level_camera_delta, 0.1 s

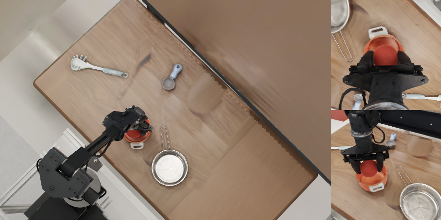R -87 1305 192, -3 100 -2, -99 -2 15, 42. Camera 1372, 0 98 18, 100 0 0

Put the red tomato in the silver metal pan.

R515485491502497498489
